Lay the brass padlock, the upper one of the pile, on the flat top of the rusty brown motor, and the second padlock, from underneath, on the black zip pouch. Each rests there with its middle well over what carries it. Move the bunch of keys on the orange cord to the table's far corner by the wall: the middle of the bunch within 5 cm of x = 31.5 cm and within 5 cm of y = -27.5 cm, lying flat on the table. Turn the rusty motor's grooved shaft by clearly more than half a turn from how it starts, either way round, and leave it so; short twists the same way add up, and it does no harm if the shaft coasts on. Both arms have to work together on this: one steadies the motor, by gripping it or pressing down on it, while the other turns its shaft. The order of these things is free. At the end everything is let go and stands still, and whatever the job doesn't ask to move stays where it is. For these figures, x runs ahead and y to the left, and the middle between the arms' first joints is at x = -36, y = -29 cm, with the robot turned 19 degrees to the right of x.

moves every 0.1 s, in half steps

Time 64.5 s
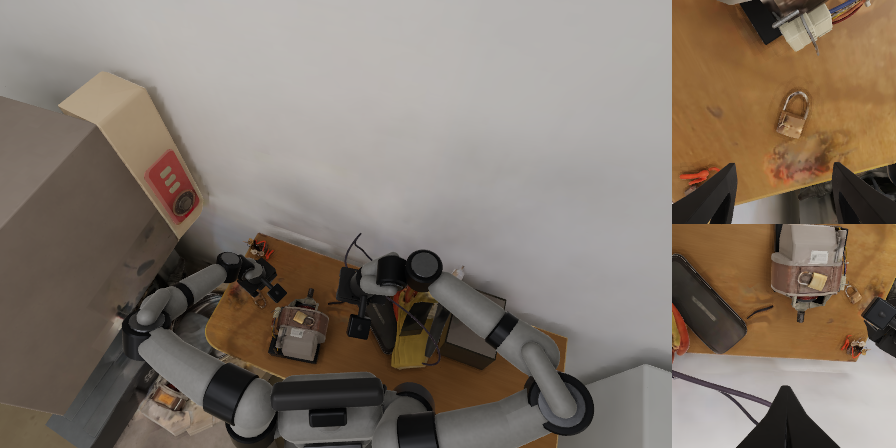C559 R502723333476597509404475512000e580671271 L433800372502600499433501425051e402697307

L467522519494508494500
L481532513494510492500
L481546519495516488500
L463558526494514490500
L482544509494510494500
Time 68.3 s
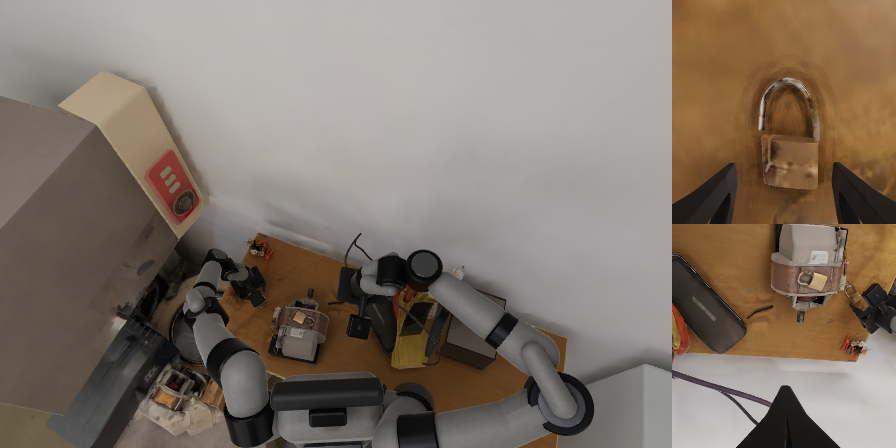C559 R502723333476597509404475512000e580671271 L422837381517598487416508446051e417734326

L496516498
L498516494498498502500
L498512494
L496510498
L494514498
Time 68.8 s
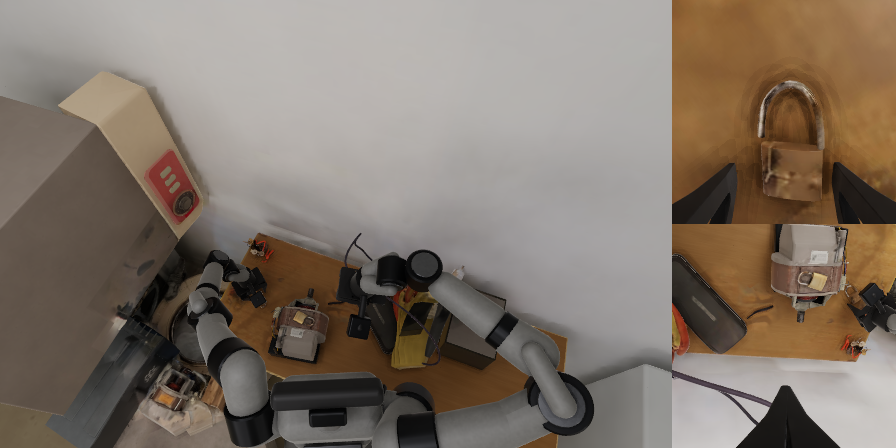C559 R502723333476597509404475512000e580671271 L423839381517598487417508445051e419737327

L494514496
L496510492498500500470
L496506494498500500470
L496502498500500502483
L496502496500500502490
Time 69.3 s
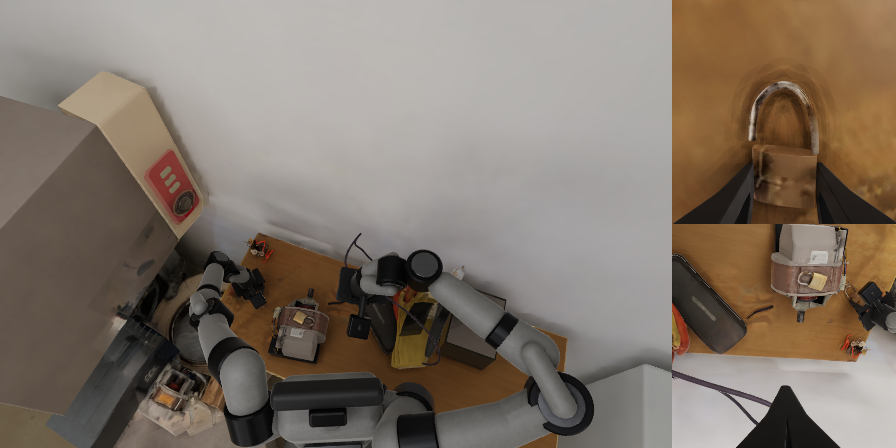C559 R502723333476597509404475512000e580671271 L423840380517598487416508446032e419738327

L496500500500498500490
L496502500500498500490
L496502498
L496502498
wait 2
L496502498
L496502498
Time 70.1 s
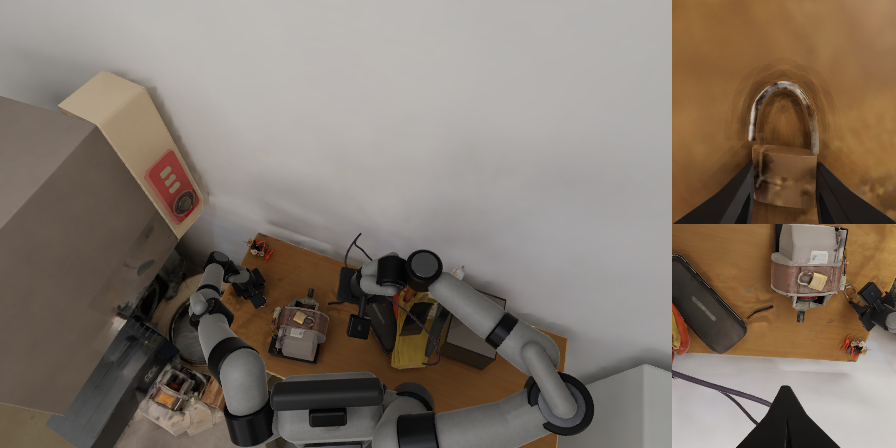C559 R502723333476597509404475512000e580671271 L423840381518598488417508445032e418737327

L496488496498498502490
L498474496498494500490
L500434506500484500490
L497398516504478498490
L517368525506476496490
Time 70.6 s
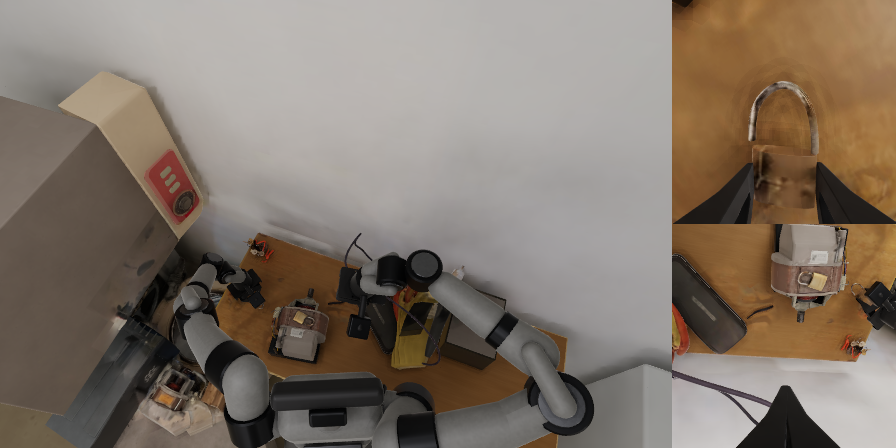C559 R502723333476597509404475512000e580671271 L422830377519597486425505434032e413726323

L535364524506474494490
L558378505502474494490
L574392495500474494490
L578416492500480496490
L576436493502484496490e485458471
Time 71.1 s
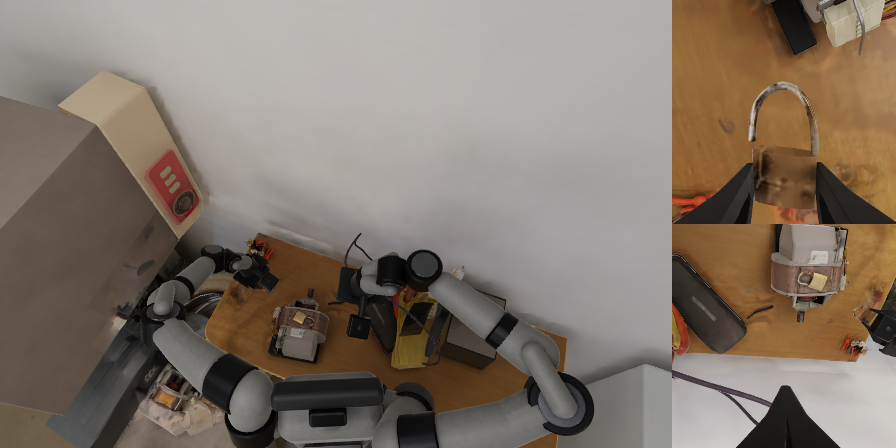C559 R502723333476597509404475512000e580671271 L435806378524597492443508418032e405705314

L577452487500484496490e489470477
L555470486500490494490
L561472489502492494490
L571480483500486496490
L591480476500486494490
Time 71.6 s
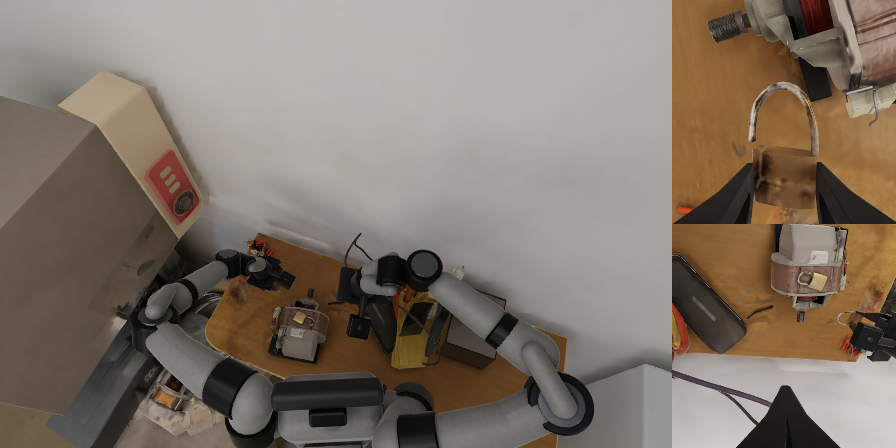C559 R502723333476597509404475512000e580671271 L447801374526596495456507411032e404701311

L573480487502492494490
L571484485502492494490
L577490481500488496490
L595490472498488494490
L577488479500494494490
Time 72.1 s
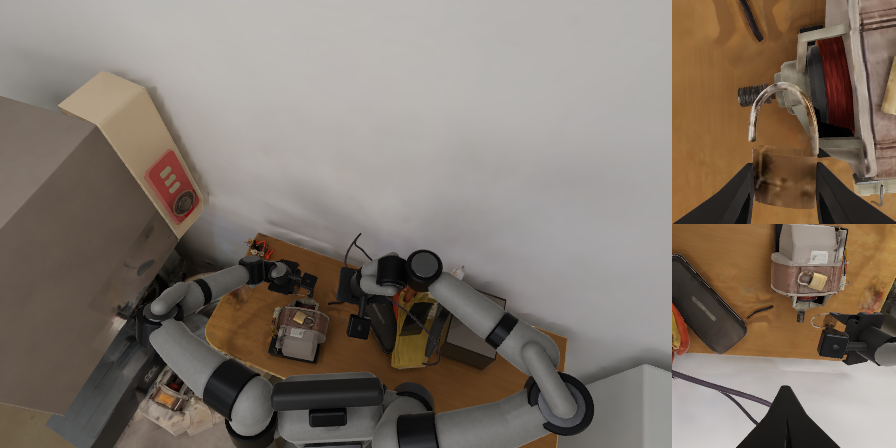C559 R502723333476597509404475512000e580671271 L463801371528596498467508406032e406700313

L571490481502494494490
L575496481500488494490
L595496474498488494490
L577496475498494494490
L573502481500494494490
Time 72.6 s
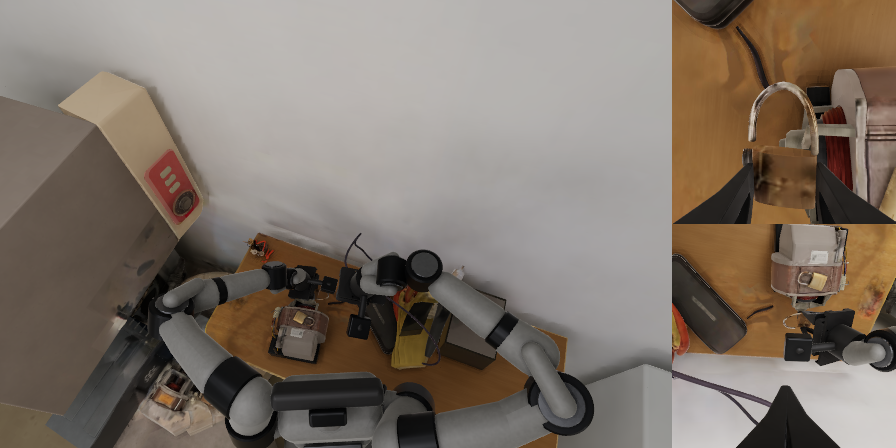C559 R502723333476597509404475512000e580671271 L476802368529596501478508403032e410703317

L577506489500486494490
L597510484498486492490
L579504482498494492490
L573510487498494494490e521544525
L572516495498488496490
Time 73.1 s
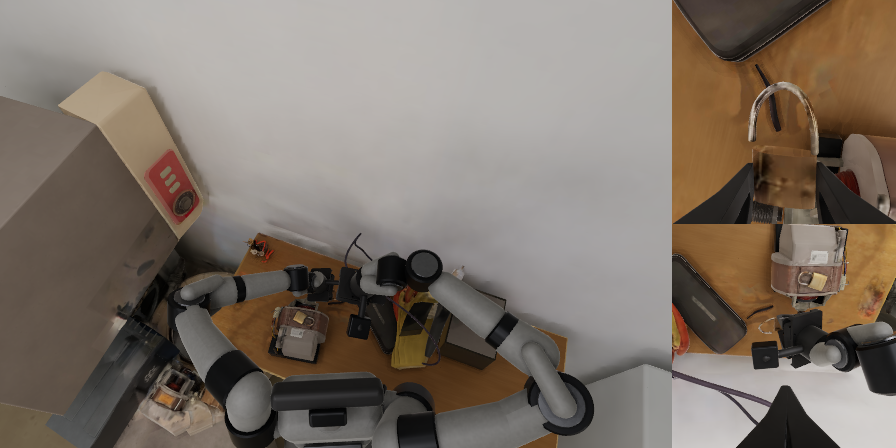C559 R502723333476597509404475512000e580671271 L490806368530595505491508401032e416711324

L588522494498488494490
L566516491498492494490
L552520506500490496490
L556528511500488498490
L574530507500488496490
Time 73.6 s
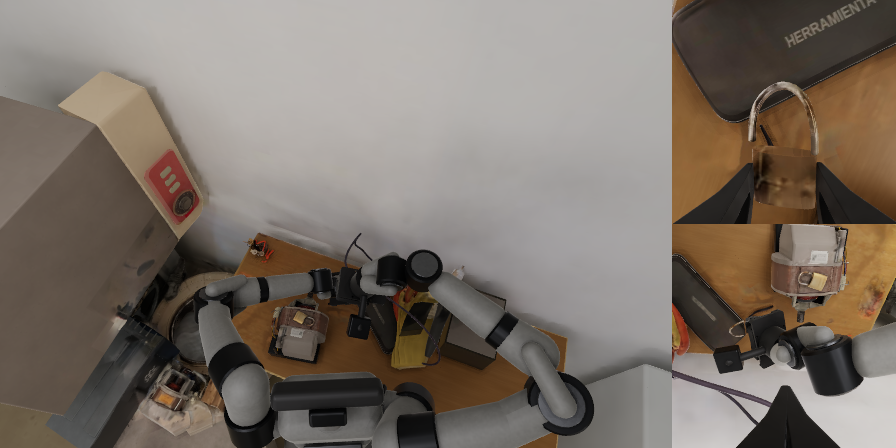C559 R502723333476597509404475512000e580671271 L506813368532594508501508400032e425724330

L560518495498494496490
L552522500
L550530508
L556532505
L552522498
